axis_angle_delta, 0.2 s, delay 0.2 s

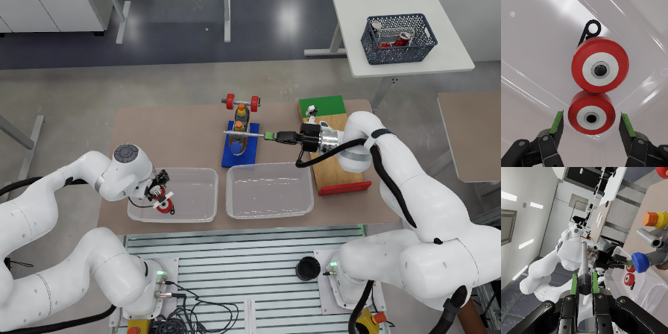R 379 -86 309, 16 99 1, 37 -6 -93, 17. L 307 352 41, 4 1 -100, -58 81 -1, 69. Camera -146 5 1179, 43 -3 -90, -5 -100 1

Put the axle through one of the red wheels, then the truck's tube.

right position: 0.0 0.0 0.0; gripper: 0.0
left position: 0.1 0.0 -1.5; rotation: -0.79 -0.45 0.42 0.1; gripper: 7.0
